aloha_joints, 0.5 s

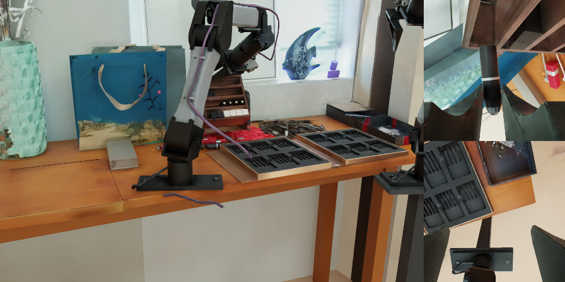R joints -12 85 110 -87 -6 -9, 273 -354 305, 48 0 -87, -2 -100 -1, 87. L joints -33 118 113 -80 -50 13, 391 222 203, 46 62 -64, -47 -44 -76, 18. Camera -1015 268 444, 95 -3 -31, -4 -100 0
[-0.567, 2.066, 1.974, -1.390, -0.872, 0.232, 0.21, -0.205, 1.476, 1.922, -1.517, -0.097, -0.160, 1.00]

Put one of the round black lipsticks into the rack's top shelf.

[-0.551, 2.091, 1.978, -1.325, -0.878, 0.271, 0.17, -0.205, 1.476, 1.922, -1.517, -0.097, -0.160, 1.00]
